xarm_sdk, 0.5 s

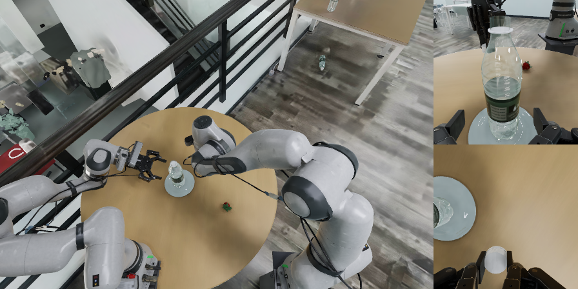R 408 73 148, -1 0 -100, 50 -87 0, 31. L 388 276 134, -8 -91 -41, -100 9 0, 89. Camera -107 -12 1194, 52 4 -85, 6 -100 -1
right.set_servo_cartesian([407.6, 72.5, 148.0, -179.7, 0.6, 30.0])
right.set_gripper_position(292)
left.set_servo_cartesian([388.2, 276.4, 133.8, -179.9, -65.7, -95.1])
left.set_gripper_position(847)

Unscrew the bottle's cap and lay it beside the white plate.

right.set_servo_cartesian([407.6, 72.0, 73.1, -180.1, 0.4, 17.2])
right.set_gripper_position(0)
left.set_servo_cartesian([389.5, 300.2, 150.6, -180.2, -65.8, -95.0])
left.set_gripper_position(850)
